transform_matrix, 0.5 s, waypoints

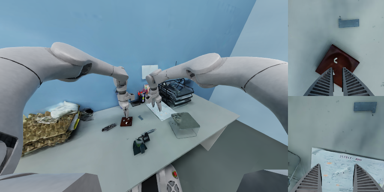R 504 -100 98, 16 -19 -97, 77 64 0, 79. L 428 187 76, -1 0 -100, -80 -60 1, 21. Base. Camera -120 26 603, 86 0 -50, -1 -100 -1
right matrix: -0.619 0.769 0.159 0.504 0.745 0.639 -0.191 -0.100 -0.248 0.000 -0.969 0.098; gripper: 0.079
left matrix: 0.602 -0.798 -0.005 0.428 -0.798 -0.602 -0.002 0.187 -0.002 0.005 -1.000 0.076; gripper: 0.021
base: 0.000 0.000 0.000

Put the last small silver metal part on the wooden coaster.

right matrix: -0.618 0.770 0.158 0.504 0.746 0.638 -0.191 -0.100 -0.248 0.000 -0.969 0.098; gripper: 0.080
left matrix: 0.604 -0.797 0.000 0.417 -0.797 -0.604 -0.002 0.205 0.001 0.002 -1.000 0.107; gripper: 0.023
